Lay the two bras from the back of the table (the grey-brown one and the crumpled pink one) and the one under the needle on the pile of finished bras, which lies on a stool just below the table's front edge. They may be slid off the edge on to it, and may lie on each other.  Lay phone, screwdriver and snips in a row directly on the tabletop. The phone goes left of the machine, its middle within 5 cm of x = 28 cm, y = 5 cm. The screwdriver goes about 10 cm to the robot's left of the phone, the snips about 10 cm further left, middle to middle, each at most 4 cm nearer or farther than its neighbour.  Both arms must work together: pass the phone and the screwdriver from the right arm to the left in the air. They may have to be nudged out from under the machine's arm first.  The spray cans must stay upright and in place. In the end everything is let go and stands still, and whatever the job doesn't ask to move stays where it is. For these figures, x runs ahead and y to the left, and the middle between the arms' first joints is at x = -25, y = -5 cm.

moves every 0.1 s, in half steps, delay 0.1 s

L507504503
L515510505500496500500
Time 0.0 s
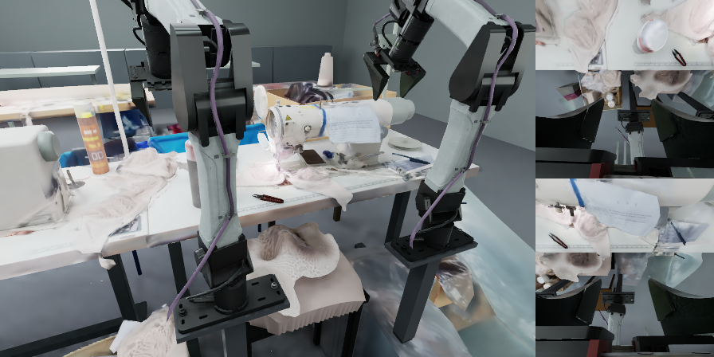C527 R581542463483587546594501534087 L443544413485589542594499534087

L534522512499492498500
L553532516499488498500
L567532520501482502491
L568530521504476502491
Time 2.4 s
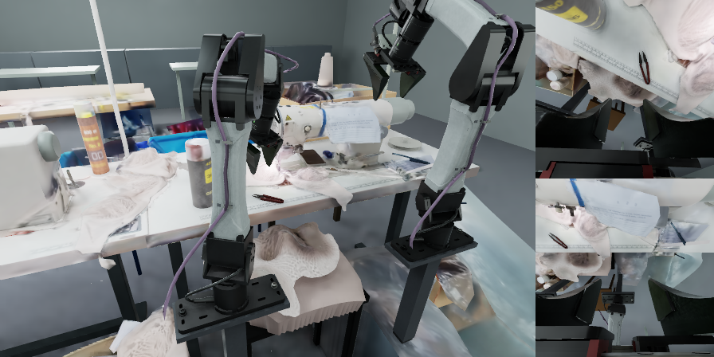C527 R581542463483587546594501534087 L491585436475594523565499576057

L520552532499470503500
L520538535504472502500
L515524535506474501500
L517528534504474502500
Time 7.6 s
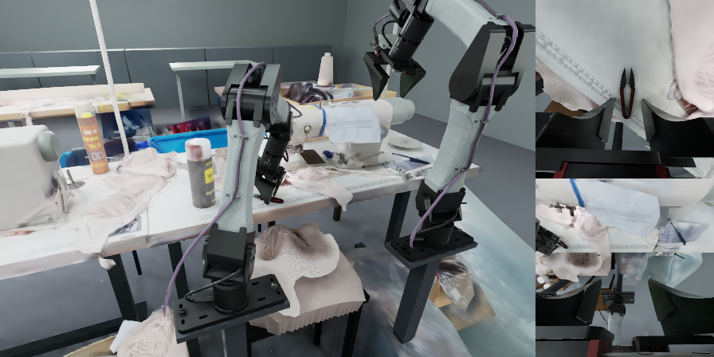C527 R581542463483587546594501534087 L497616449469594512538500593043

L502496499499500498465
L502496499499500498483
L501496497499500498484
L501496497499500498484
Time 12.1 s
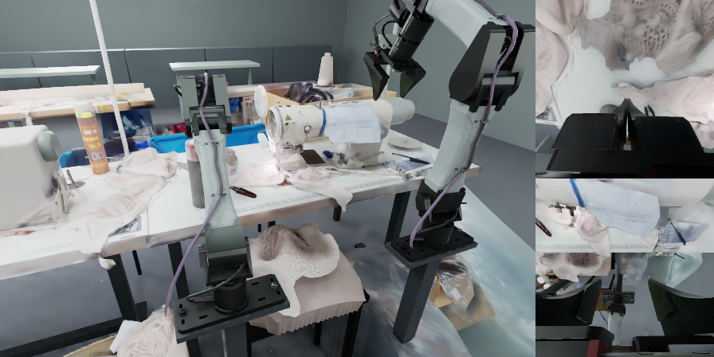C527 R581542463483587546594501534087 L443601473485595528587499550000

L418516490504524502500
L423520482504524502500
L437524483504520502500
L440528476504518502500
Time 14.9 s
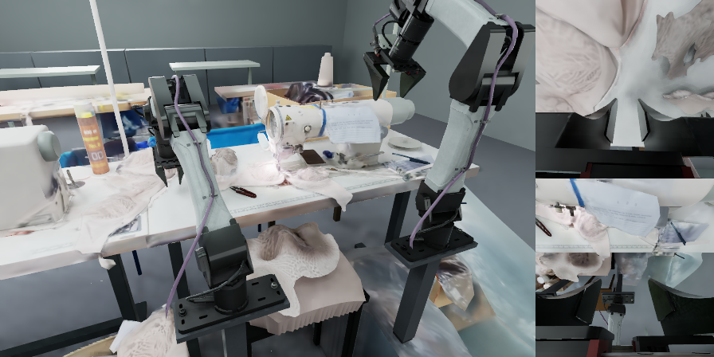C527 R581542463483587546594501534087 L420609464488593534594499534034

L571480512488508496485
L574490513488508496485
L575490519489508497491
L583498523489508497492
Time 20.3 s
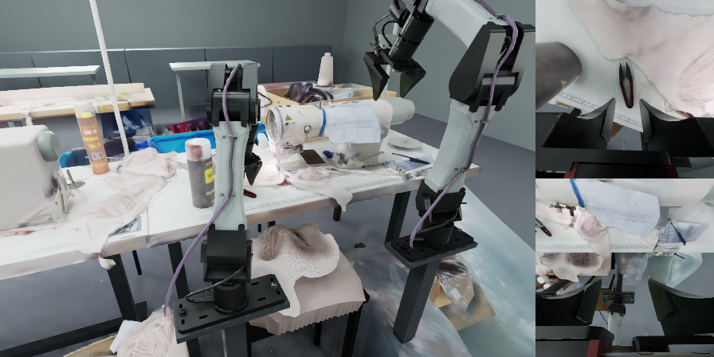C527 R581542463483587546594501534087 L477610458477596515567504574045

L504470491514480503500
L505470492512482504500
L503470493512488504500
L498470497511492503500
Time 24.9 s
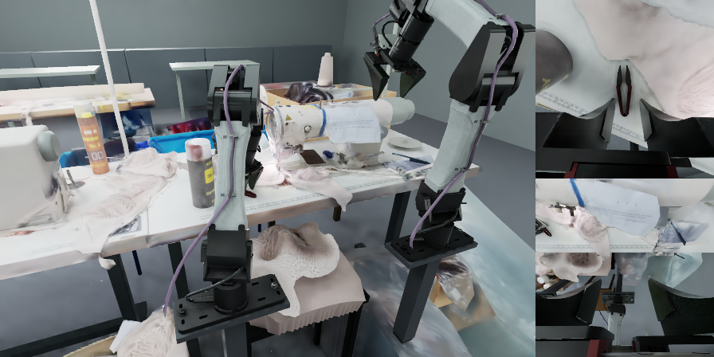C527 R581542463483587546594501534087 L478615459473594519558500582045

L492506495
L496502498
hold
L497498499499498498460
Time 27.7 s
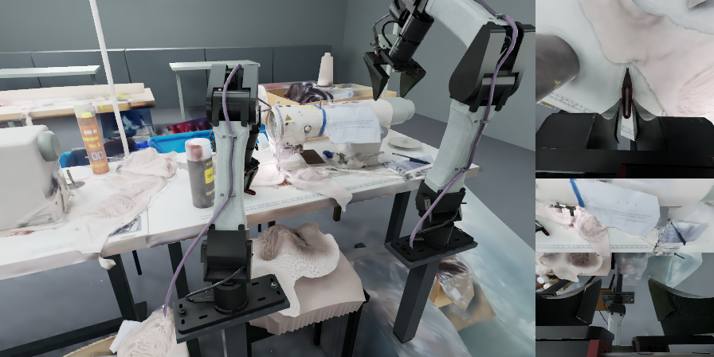C527 R581542463483587546594501534087 L476612460473594519558501582017

L451456542499534498490
L450484541494540499490
L452510537489544497490
L458516538488544496490
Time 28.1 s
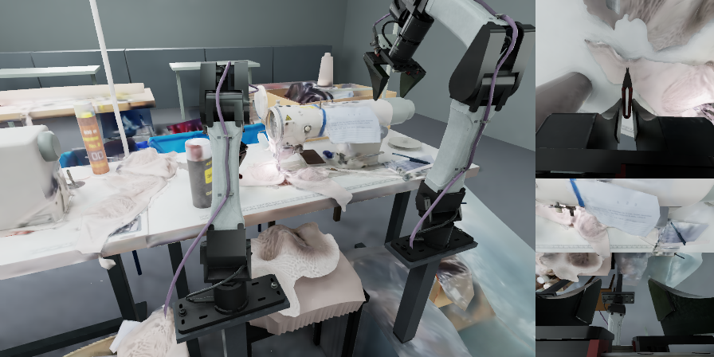C527 R581542463483587546594501534087 L467603467473593526565497576017

L445510537491544496490
L436502533493544497490
L442502527495542496490
L436506514495540496490
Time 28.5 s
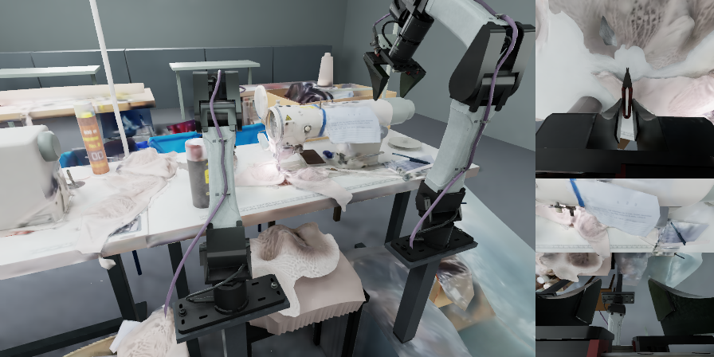C527 R581542463483587546594501534087 L455604474478594527578500563017

L434510501495538496490
L442512498495534496490
L437510494498532497490
L434510492500532496490
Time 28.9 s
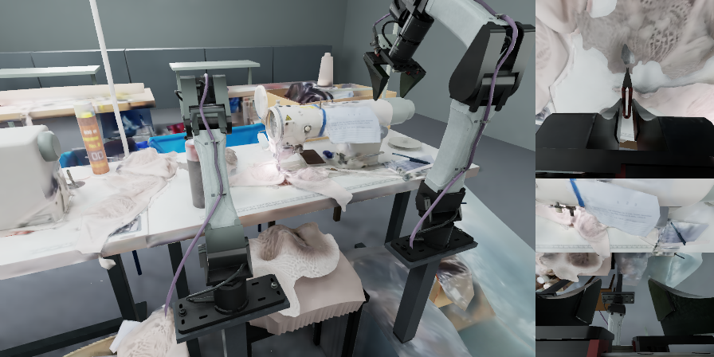C527 R581542463483587546594501534087 L443604473481594528585501553017

L441510492500530496490
L441514481500528496490
L443516470500526496490
L465516477501524494490
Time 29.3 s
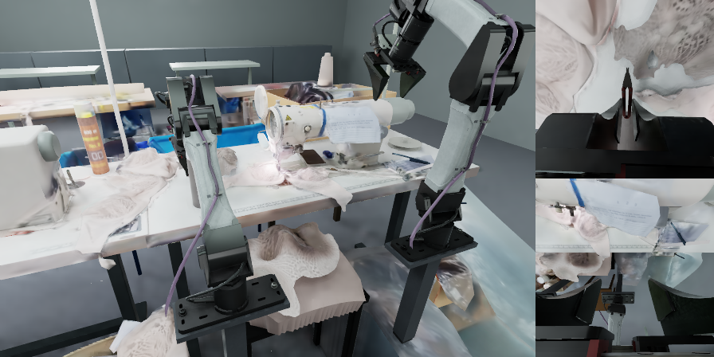C527 R581542463483587546594501534087 L431605468484595527589502546017

L467510474505522497490
L468494482512520500490
L468484482514520500490
L473480498520516502490
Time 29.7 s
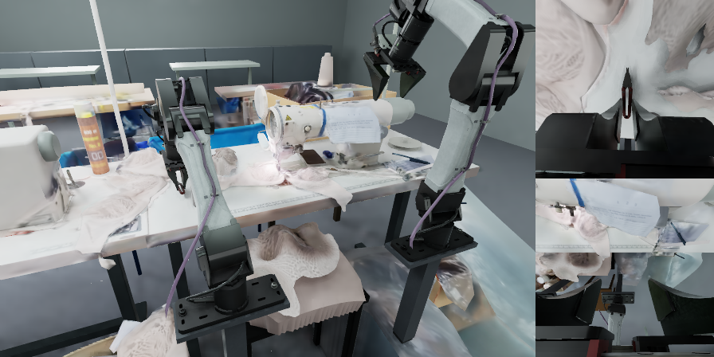C527 R581542463483587546594501534087 L426612460488597521591502541017

L481480512521514503490
L491488520521512503490
L496486524518512503490
L497484525518510503490
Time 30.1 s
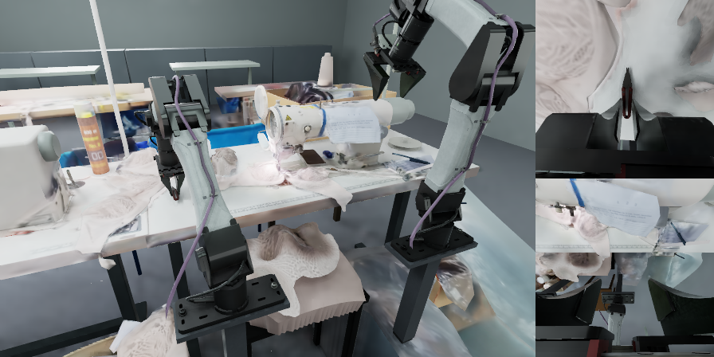C527 R581542463483587546594501534087 L422615455489597522592501539017

L499484529517510501490
L500488526515510502490
L500492523514510500490
L502496522514508500490
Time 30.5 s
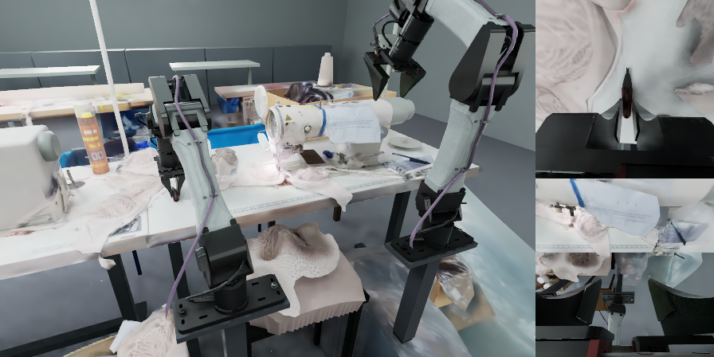C527 R581542463483587546594501534087 L422616456489596524592501538017

L501502521512508500490
L501502521511508498490
L503500520511508498490
L503500520511508498490
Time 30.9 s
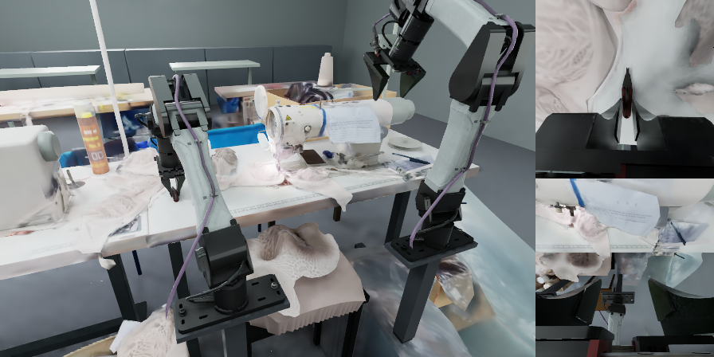C527 R581542463483587546594501534087 L422616456488596526592501538017

L503500520511508498490
L503500520511508498490
L501500521511508498490
L502500518509506499490
L502500515506506499490
L501502513506506499490
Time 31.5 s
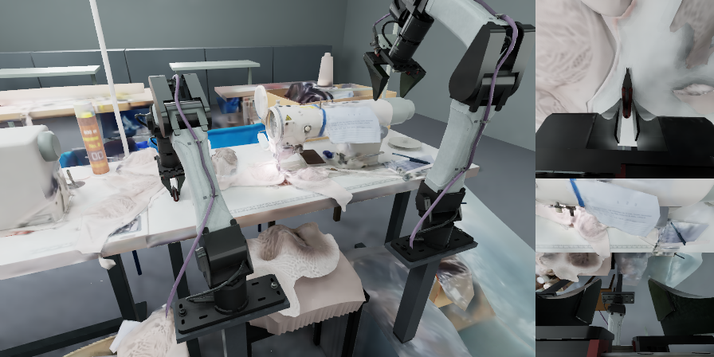C527 R581542463483587546594501534087 L422616457489595528593501537017

L502502511504504500490
L501502506
L502502503
hold
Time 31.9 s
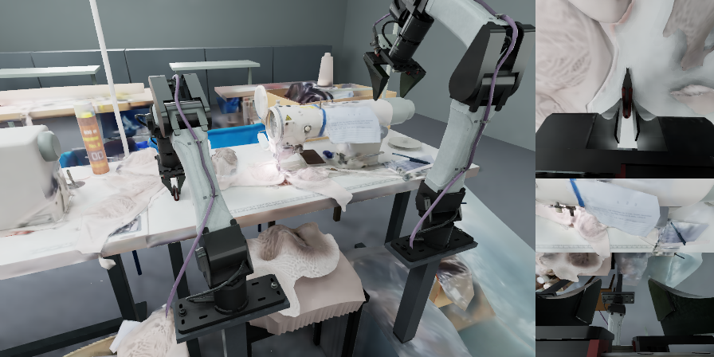C527 R581542463483587546594501534087 L422616458489595530594500535017

L502502503502500499522
L499502503502500499522
L501502502500500500518
L502502496
L501502494
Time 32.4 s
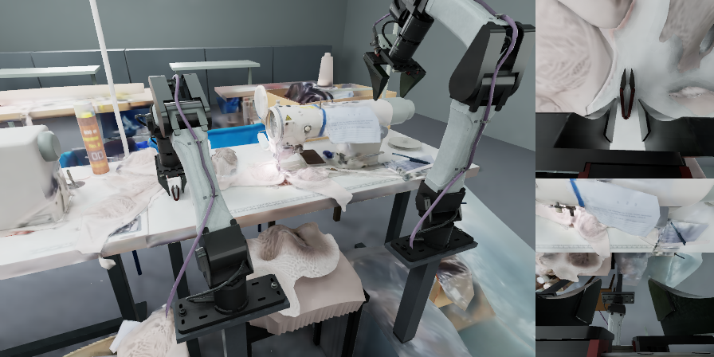C527 R581542463483587546594501534087 L422616459489594531594499535037

L501502494
L501502494
L501502494
L499502494
L500494496
L501486497
L499462503
L496440509
L517430527500504500491
L539440537497506499491
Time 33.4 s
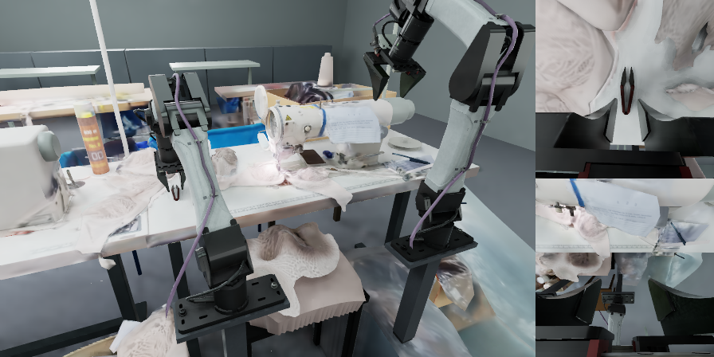C527 R581542463483587546594501534087 L422611460489594532594499535036

L545468523493506497494
L565492525491508496485
L571506524488508496485
L574506532491506496491
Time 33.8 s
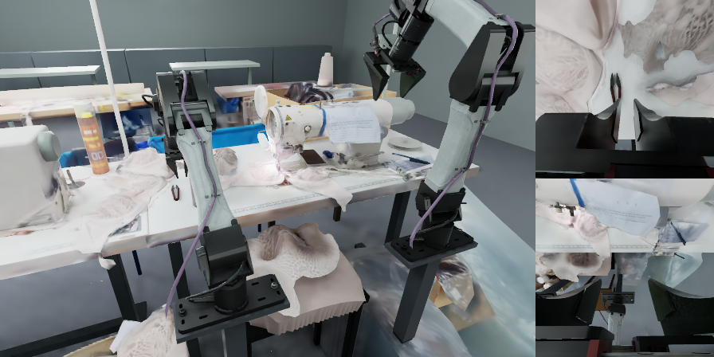C527 R581542463483587546594501534087 L428604466491594533596499529019

L580504537493508500493
L583504535496508500494
L559504522496504500500
L556510517494502501500
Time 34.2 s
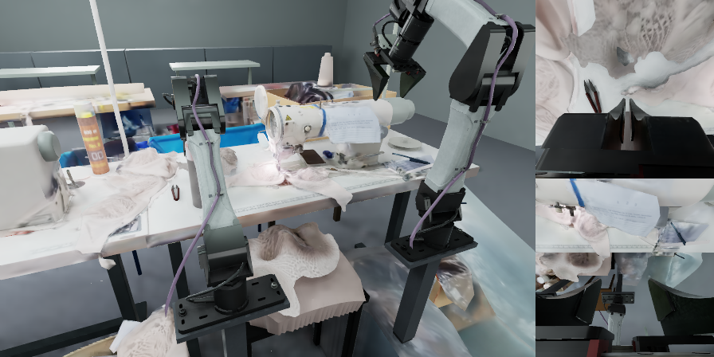C527 R581542463483587546594501534087 L441606472495595532598498521007

L552512515495500503500
L543510513497500502500
L545510512497502502500
L541512509
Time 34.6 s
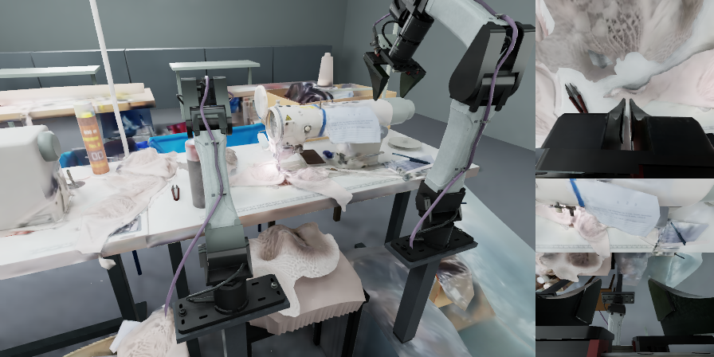C527 R581542463483587546594501534087 L450607474497595531598498518007

L535516507497500502500
L532518506
L525518506495500503500
L519518504495498503493
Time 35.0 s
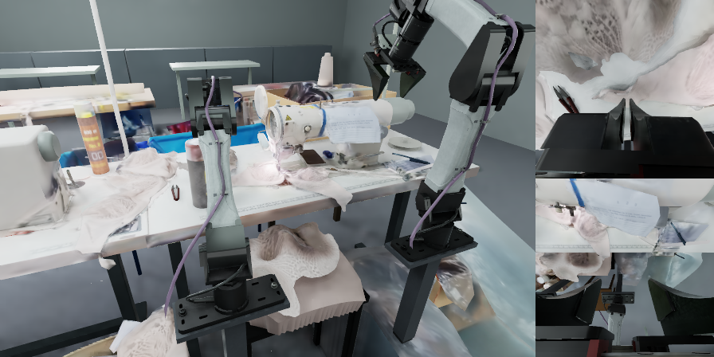C527 R581542463483587546594501534087 L455608475498595531599497515007

L518518505495498503493
L518514505
L519508507
L519504507500498504500
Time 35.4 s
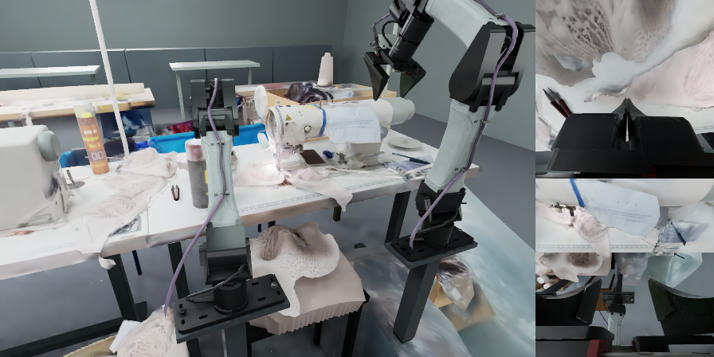C527 R581542463483587546594501534087 L458610475499596529599497514000

L511504507
L507506507
L501506506
L501504506
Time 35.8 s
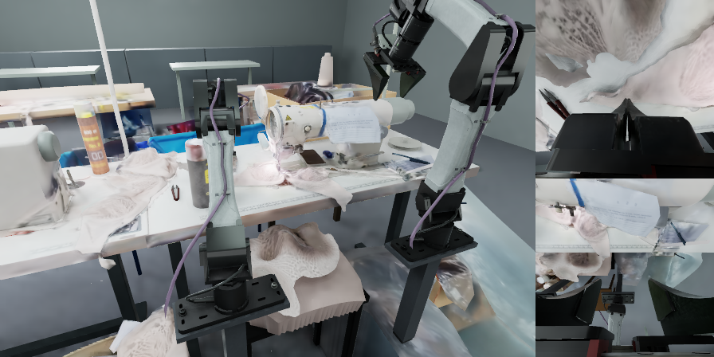C527 R581542463483587546594501534087 L460610476499596529599497513000

L501506506
L501504506
L501506506
L501504506
L499502506
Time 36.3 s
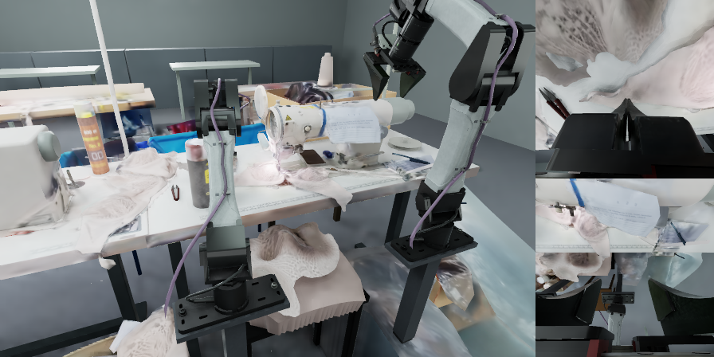C527 R581542463483587546594501534087 L460610476497596528599499514000

L499500506
L499496506
L499496503
L499496503
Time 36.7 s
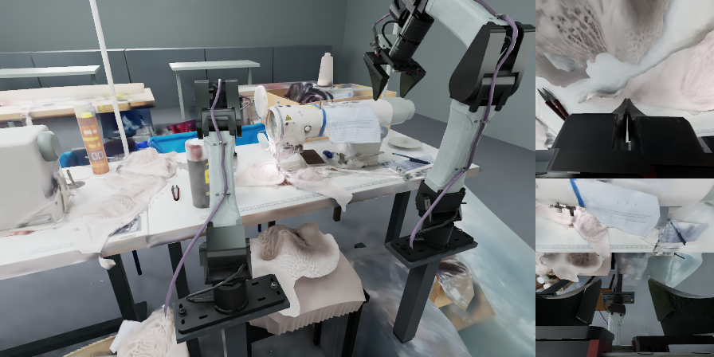C527 R581542463483587546594501534087 L460611476496596528599499515000

L499496503
L501496502
hold
hold
L499496503
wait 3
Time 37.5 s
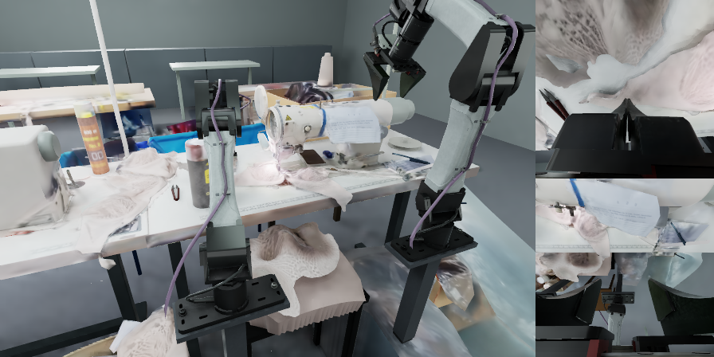C527 R581542463483587546594501534087 L460611476496596529599499515000

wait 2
L501508497
L501514497
L503514498
L503520498
L504526495
L504532495
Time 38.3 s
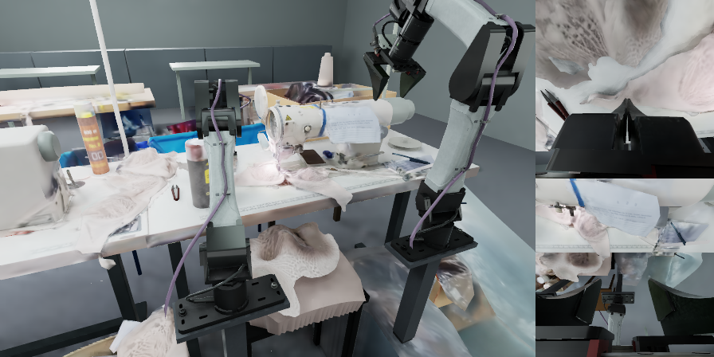C527 R581542463483587546594501534087 L460611477496595530599499515000

L505534492
L505538490
L507538489
L507536489
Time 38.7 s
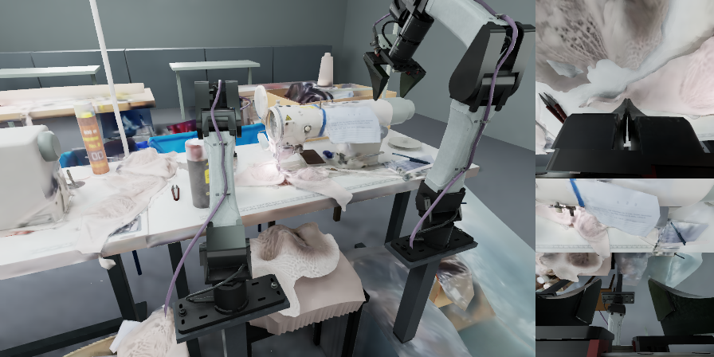C527 R581542463483587546594501534087 L460612478496595531599499515000

L507532489494500499500
L500500500500500500500
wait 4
L505502497
L508504495
L520506490500504500500
L533506484
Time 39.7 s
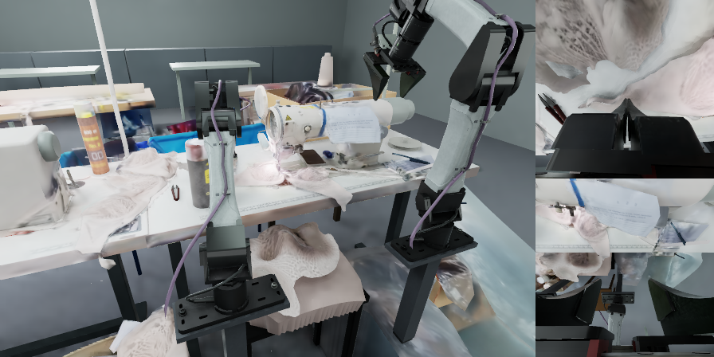C527 R581542463483587546594501534087 L460613478496595531599499515000

L549506476
L563504468496502498500
L568502465496496498500
L563496465496492498500
